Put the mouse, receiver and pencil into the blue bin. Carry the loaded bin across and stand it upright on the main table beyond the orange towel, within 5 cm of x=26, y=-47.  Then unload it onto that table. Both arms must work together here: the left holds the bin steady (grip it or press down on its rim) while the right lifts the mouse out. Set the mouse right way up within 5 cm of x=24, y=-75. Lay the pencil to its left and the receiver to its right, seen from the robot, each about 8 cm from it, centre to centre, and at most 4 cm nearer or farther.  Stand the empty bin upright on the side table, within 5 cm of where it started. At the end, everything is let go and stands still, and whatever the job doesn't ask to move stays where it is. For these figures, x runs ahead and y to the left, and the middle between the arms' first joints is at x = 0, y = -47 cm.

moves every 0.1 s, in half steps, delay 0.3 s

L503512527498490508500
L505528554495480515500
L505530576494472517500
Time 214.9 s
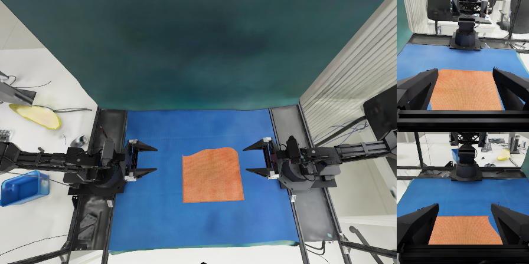C566 R539668293400507496496500600069 L455667293600504505505494400069

L501526584494468517500
L500518571497474514500
L496516571495474513500
L491518574493472515500
L490514569493474513500
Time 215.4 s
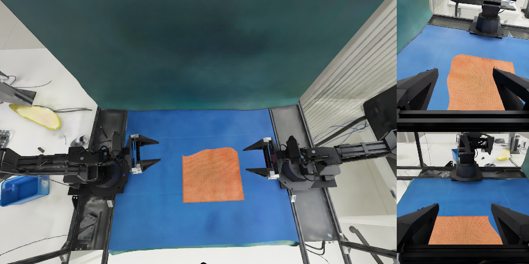C566 R539668293400507496496500600069 L455675305596517520522491403069

L486514571493474513500
L481514574491472513500
L480512567492474511500
L476514569492472511500
L472516570492472511500
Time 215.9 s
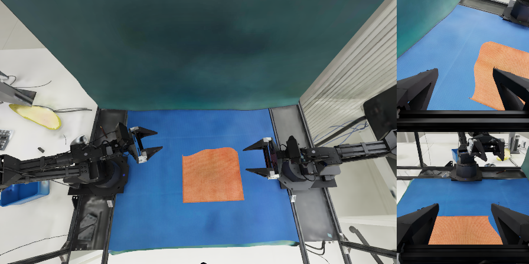C566 R539668293400507496496500600069 L453681318589529535539490409069

L470514565492474509500
L467514563490472508500
L461514563490472510500
L461512560490474510500
L457512559490472508494
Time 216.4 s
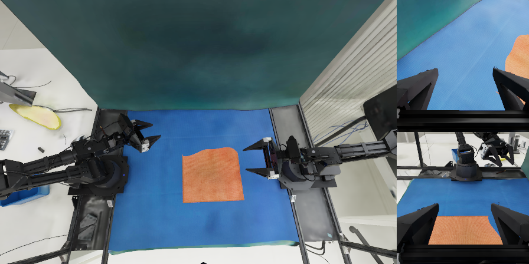C566 R539668293400507496496500600069 L446689334575543550560489421069

L453514560490470508494
L456510554492474509500
L451512551492474509500
L447514552488472508500
L450512547491472506500
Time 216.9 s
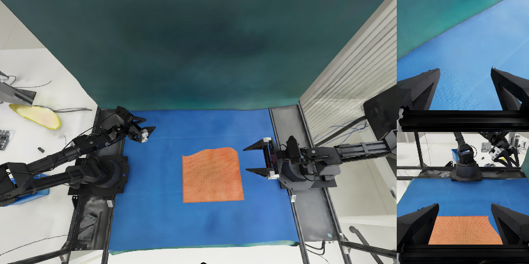C566 R539668293400507496496500600069 L437694345560554559575487435064

L444510546491472506494
L440512543488474508494
L443510539489474506500
L440510537489472506500
L434512534489472506500
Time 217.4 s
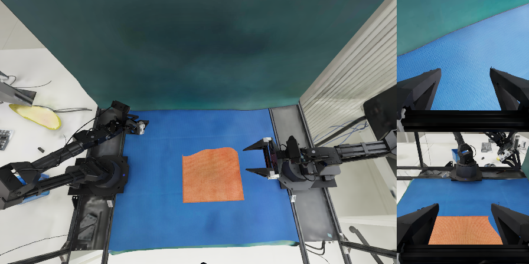C566 R539668293400507496496500600069 L424701355542565563588487455060

L441508531491474506500
L435510528489472504494
L431510527487472505494
L436508524489472504500
L435508519489472504500
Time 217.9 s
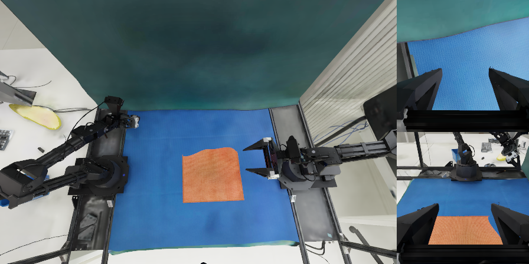C566 R539668293400507496496500600069 L412706360526574562596488474059

L429510516487472503500
L436508514489474502500
L433508511489472502494
L429510506487470502494
L436506505489474502500
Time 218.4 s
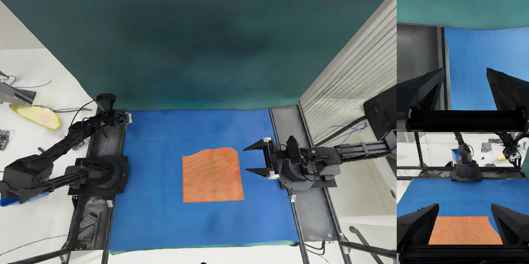C566 R539668293400507496496500600069 L396712363509583555599490498054

L433506501487472502500
L429508498485470501500
L437506497490474500500
L436506493490472500494
L429508488486470499494
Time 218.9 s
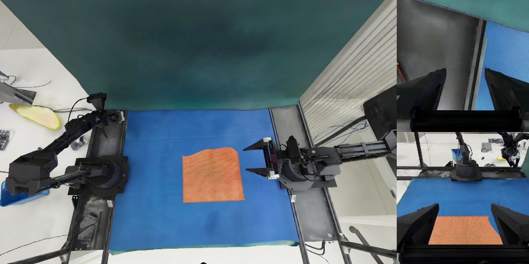C566 R539668293400507496496500600069 L382716362498589545598493520048

L441504488488474500500
L444502487490474500500
L449502488492478500500
L452502486492478500500
L457500489494480499500
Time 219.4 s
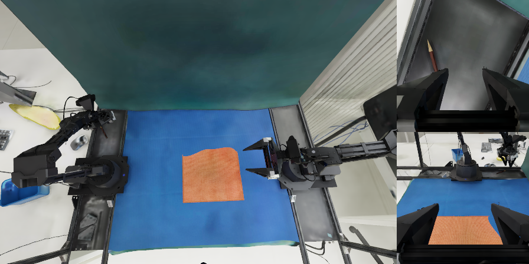C566 R539668293400507496496500600069 L369720359490594533591496541043

L465496491496484499500
L471496492496488499500
L476494495498490500500
L482492500500492500500
L484492499500492502500
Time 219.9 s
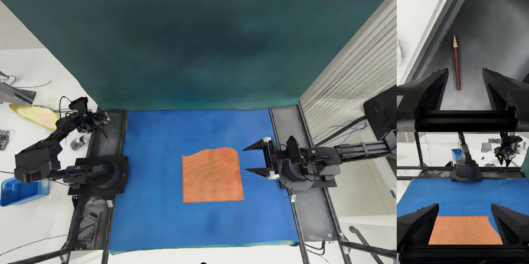C566 R539668293400507496496500600069 L361723355487596524585498553043

L482494496500492502500
L480494498500492502500
L480494498500492500500
L485490501
L491488504
